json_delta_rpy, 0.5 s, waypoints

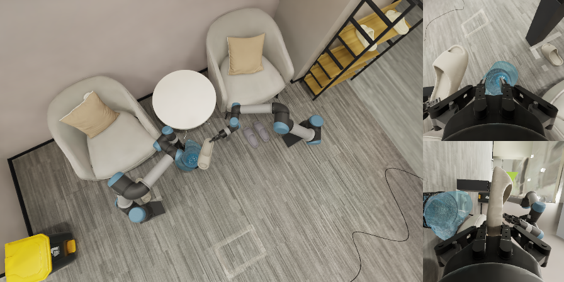R 279 51 -13, -9 99 -5, -6 5 100, 20. L 311 319 54, -44 -7 -90, 40 88 -26, 32. Camera -149 265 1869, 22 -11 -97, -46 -89 0

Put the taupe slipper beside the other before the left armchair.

{"right": {"position": {"x": 0.0, "y": 0.0, "z": -0.2}, "grip": 0.00}, "left": {"position": {"x": -121.0, "y": -207.6, "z": 37.3}, "rotation": {"roll": 1.4, "pitch": -1.2, "yaw": -10.2}}}
